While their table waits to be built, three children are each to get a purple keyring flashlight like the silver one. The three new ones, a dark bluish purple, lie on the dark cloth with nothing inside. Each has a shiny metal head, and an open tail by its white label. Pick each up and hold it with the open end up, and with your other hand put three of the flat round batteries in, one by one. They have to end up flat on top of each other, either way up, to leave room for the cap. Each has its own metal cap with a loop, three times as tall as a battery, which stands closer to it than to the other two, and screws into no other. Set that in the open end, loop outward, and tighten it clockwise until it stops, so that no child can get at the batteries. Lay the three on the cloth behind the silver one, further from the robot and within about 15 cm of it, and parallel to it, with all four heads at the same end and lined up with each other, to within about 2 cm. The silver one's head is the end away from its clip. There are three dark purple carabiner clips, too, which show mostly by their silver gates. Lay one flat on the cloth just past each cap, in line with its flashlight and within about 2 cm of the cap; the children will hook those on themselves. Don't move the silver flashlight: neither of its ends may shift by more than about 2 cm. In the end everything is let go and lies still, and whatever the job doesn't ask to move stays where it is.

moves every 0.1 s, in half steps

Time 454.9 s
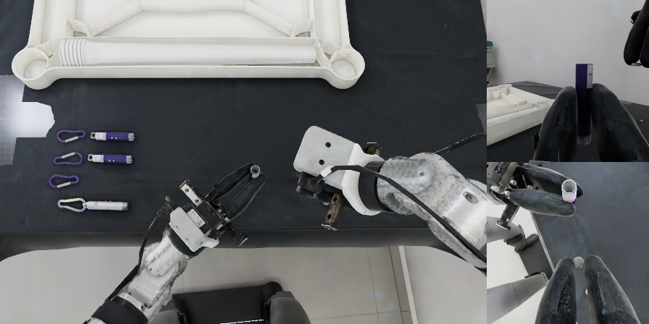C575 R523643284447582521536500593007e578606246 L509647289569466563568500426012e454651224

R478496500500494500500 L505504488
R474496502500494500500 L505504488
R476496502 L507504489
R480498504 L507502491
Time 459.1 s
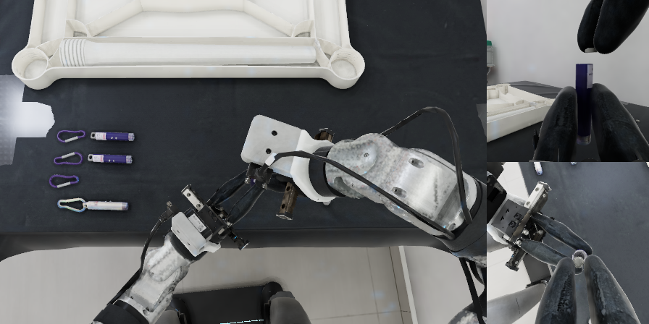C575 R509641286445582516529501596007e569606256 L509647287569465563567499426012e455651223

R498504502
R498504502e500490500
R500504502e500490500
R498506502
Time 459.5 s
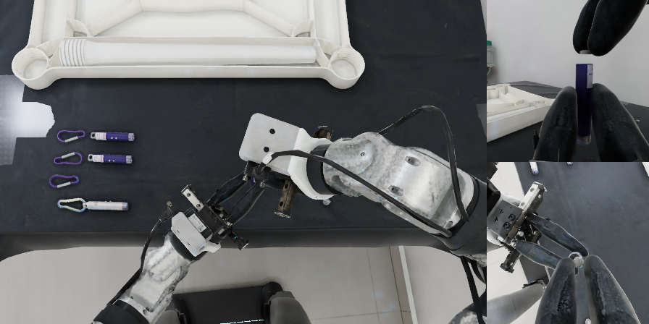C575 R509641287446582518529499596007e569605257 L509647287569465563567499426012e455651223

R496506500
R496506500
R498504500
hold
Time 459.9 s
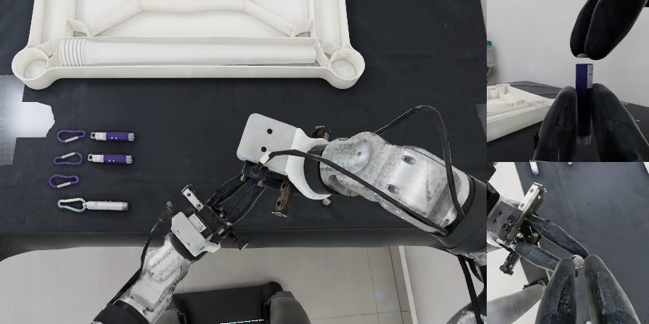C575 R508642287446582517530500596007e569605257 L509647287569465563567499426012e455651223

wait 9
R498500498
hold
hold
hold
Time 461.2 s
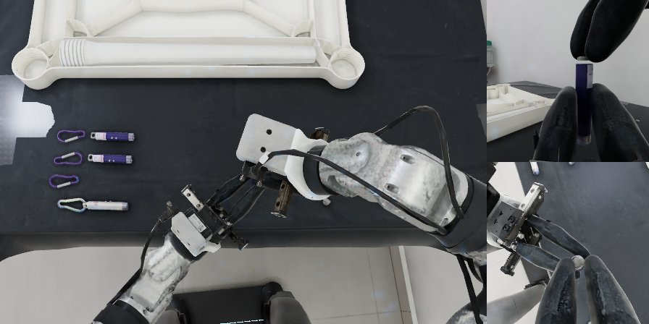C575 R508642287446582517530500595007e569605257 L509647287569465563567499426012e455651223

hold
R500500500500500500506
R500500500500500500506
R500500500500500500505
hold
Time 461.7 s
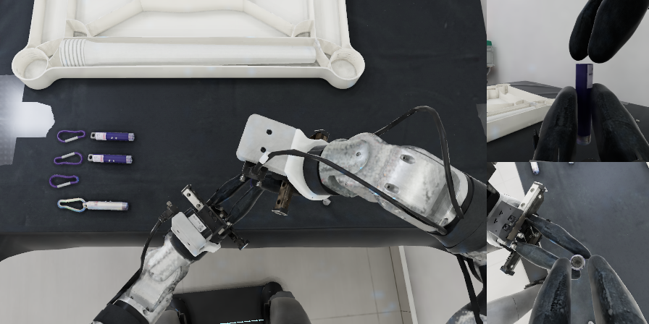C575 R508642286446582517530500595013e569605257 L509647287569465563567499426012e455651223

hold
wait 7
R510496497
R523492494
R529486491
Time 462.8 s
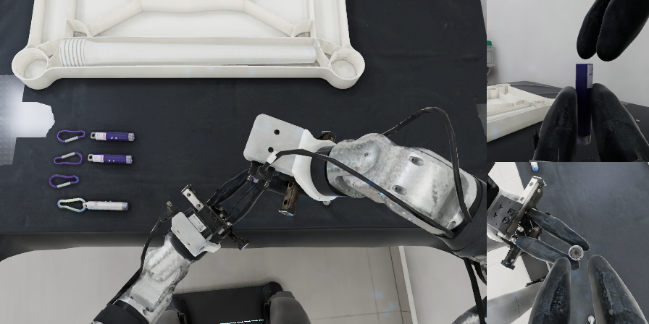C575 R511642286446583516531501595013e570605255 L509647287569465563567499426012e455651223

R527484491
R519490494
R520498498502502500500
R524502500502504500500
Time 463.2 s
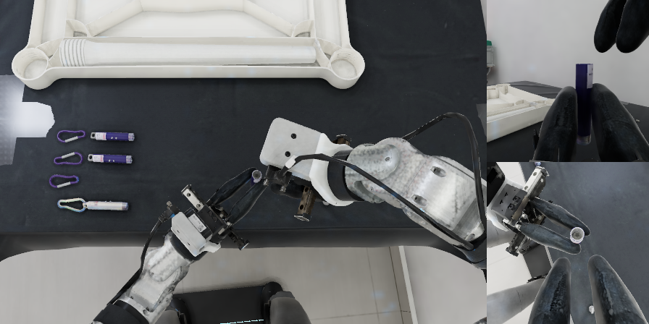C575 R515641284446583516531501595013e573603252 L509647287569465563567499426012e455651223

R532504503502506500500
R532504503
R532504503502504502500
R532504503504504500500
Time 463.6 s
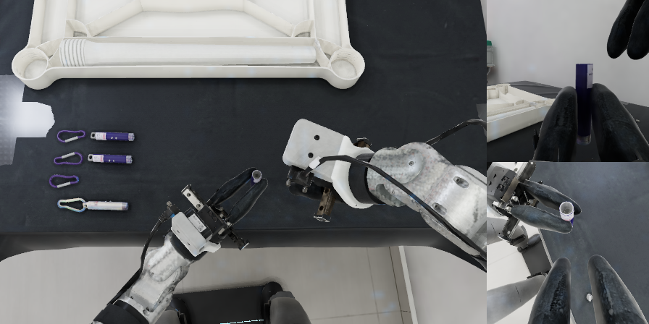C575 R521642285447583518535502594013e577602247 L509647287569465563567499426012e455651223

R530504503504506500500
R528504505504506500500
R529506507502506500500
R531508509502506500500
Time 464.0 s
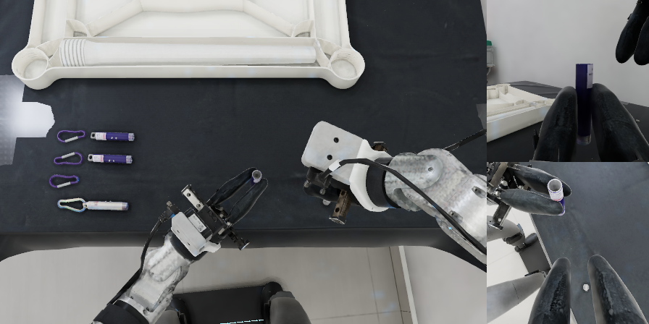C575 R525643285447582521538501593013e579600243 L509647287569465563567499426012e455651223

R531510507502506500500
R535512507502508500500
R535512507500508500500
R535512509500508500500
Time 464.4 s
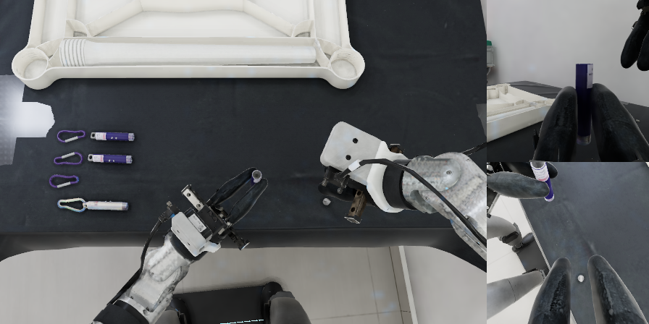C575 R531645286448582523541501591013e580599239 L509647287569465563567499426012e455651223

R529512509500508500500
R531514507500508500505
R534514505500508500505
R538514506500510498500
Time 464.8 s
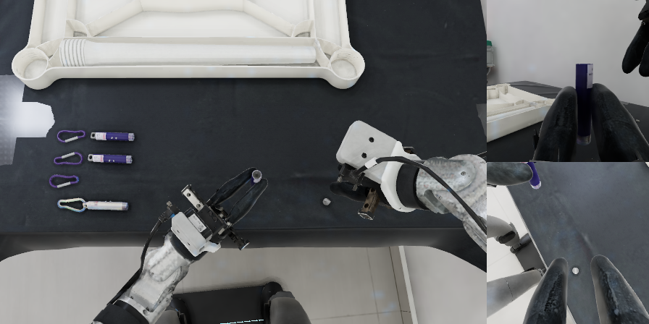C575 R535647286448582525545501589018e581598237 L509647287569465563567499426012e455651223

R537514508500510498500
R537514508500508498500
R537514508500508498500
R538516506500510498500
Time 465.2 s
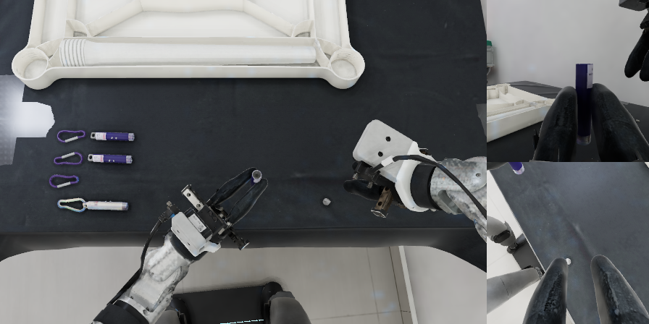C575 R541649288450582527549501587018e582597235 L509647287569465563567499426012e455651223

R534514505500508500500
R536514503500508500500
R536514505500508498500
R538518506500510498500
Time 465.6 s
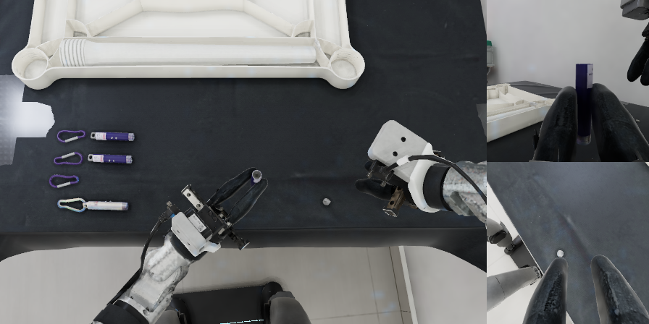C575 R545652289450582530553501585018e582596234 L509647287569465563567499426012e455651223

R538518506500510498500
R540518504500510498500
R540516504500508498500
R540518504500508498500
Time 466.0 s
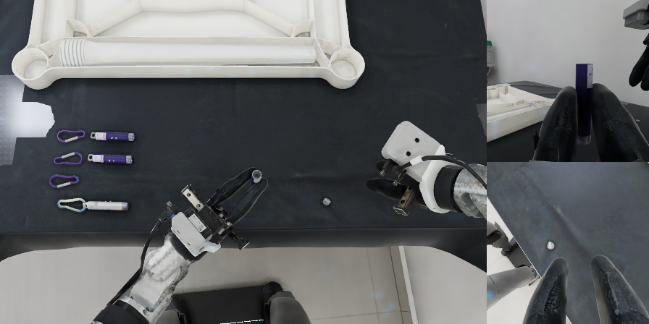C575 R550654289452581532556501583018e582597234 L509647287569465563567499426012e455651223

R536516503500508498500
R536518503500508498500
R536518501498508498500
R538520502498508498500
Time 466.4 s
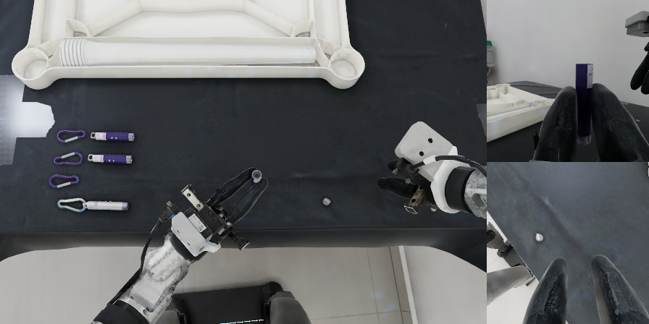C575 R555657290453581534560501580018e582597233 L509647287569465563567499426012e455651223

R536522501498508498500
R536522501500508498500
R538522502500508498500
R538522502500508498500
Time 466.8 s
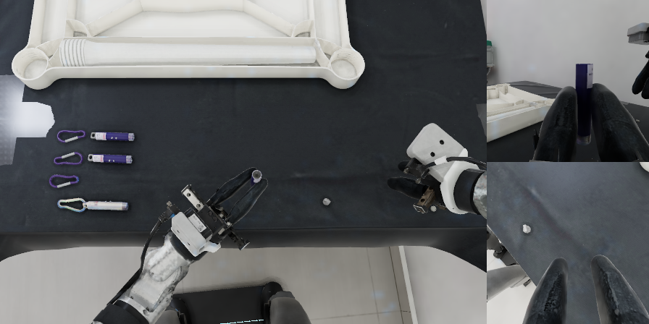C575 R560660291454581536563501578018e582599234 L509647287569465563567499426012e455651223

R534520501498508498500
R534520501498508498500
R536520499498508498500
R538522500498508498500
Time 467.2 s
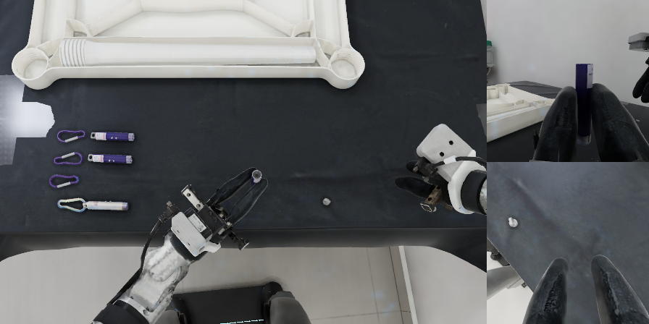C575 R564663292456581538566501575018e582601235 L509647287569465563567499426012e455651223

R540522500498508496500
R538524500498508496500
R540522500498508496500
R540522498498508498500
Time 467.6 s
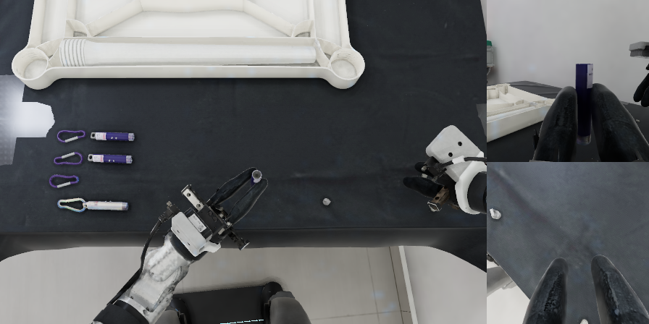C575 R569667293457581540569501572018e582604236 L509647287569465563567499426012e455651223

R538520498498508498500
R536522497498508498500
R536522499498508496500
R536522499498508496500
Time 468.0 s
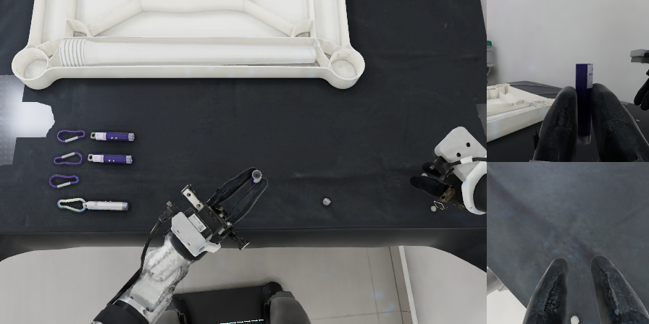C575 R573670294458581542572501570018e582607237 L509647287569465563567499426012e455651223

R536520497498508496500
R535520495498506496500
R533518495498506496500
R531516495498506496500
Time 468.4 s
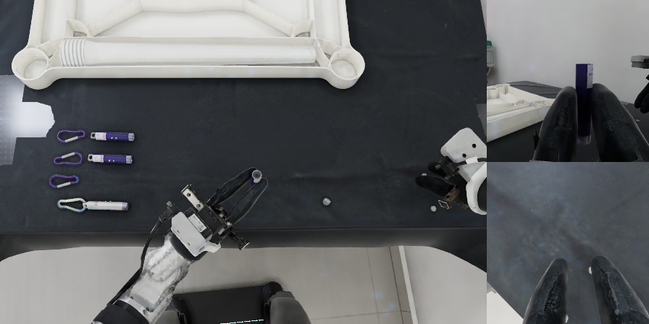C575 R576673295460581543574501567018e582610238 L509647287569465563567499426012e455651223

R529514495496504496500
R529514495496504496500
R527512494496504496500
R520510496
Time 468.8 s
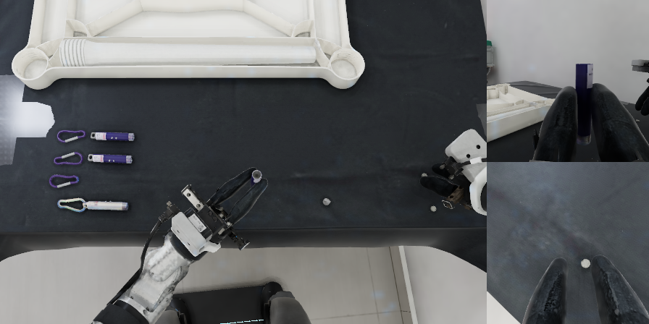C575 R579675295461581543575501566018e581612239 L509647287569465563567499426012e455651223

R514510497
R510510497
R512510497
R512510497
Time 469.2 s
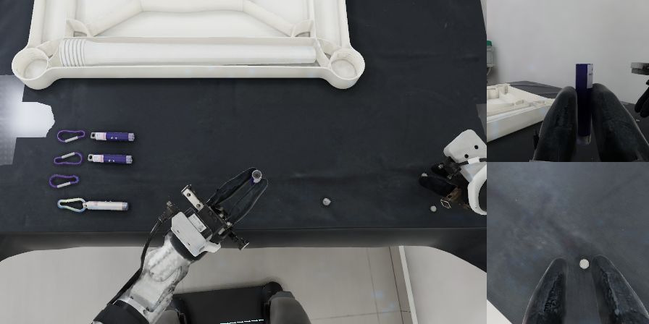C575 R579677296461581543576501565018e580614239 L509647287569465563567499426012e455651223

R512510497
R512508497
R511506495
R511506495
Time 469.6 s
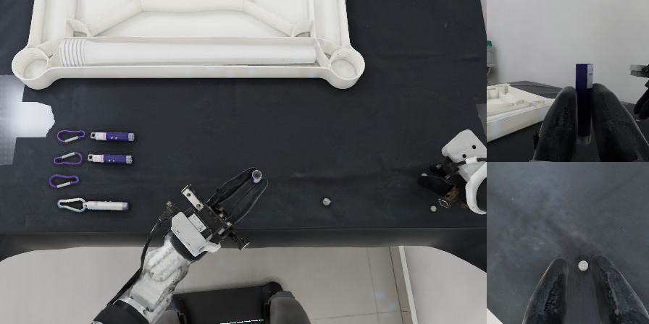C575 R579678296461581543576501565018e580615240 L509647287569465563567499426012e455651223

R511506495
R513508495
R512506497
R510506497
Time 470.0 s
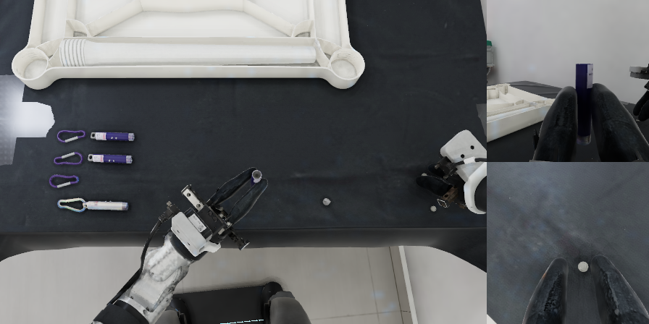C575 R579679296461581543576501565018e580616240 L509647287569465563567499426012e455651223

R511506495
R511506495
R511506495
R511508495
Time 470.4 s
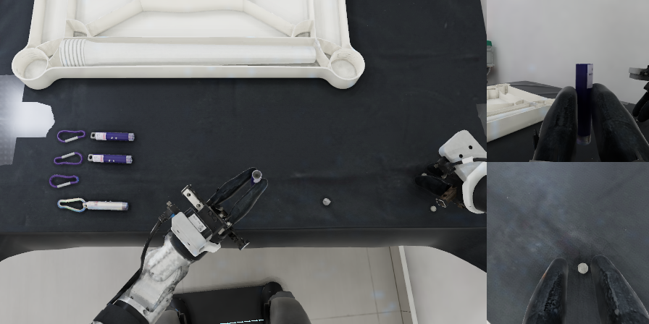C575 R579680297461581544576501565018e579617241 L509647287569465563567499426012e455651223

R511506495
R513504495
R513502495
R511502495
